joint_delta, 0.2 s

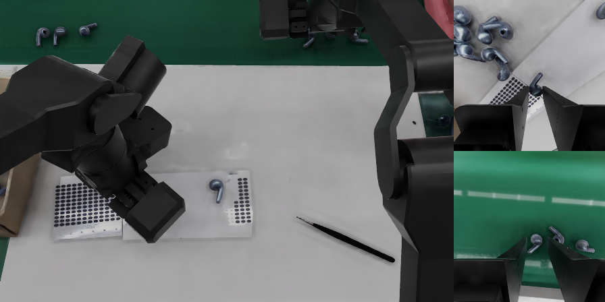R joints 5 141 118 -40 0 0, 581 -184 37, 46 4 -89, 8 -100 0, 27. L joints -26 106 70 -55 0 15, 292 88 46, 0 0 -100, -66 -75 0, 16. Camera 85 -48 630, 42 0 -91, 1 -100 0

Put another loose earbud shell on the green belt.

R500495518477501500501 L500491517474500500493
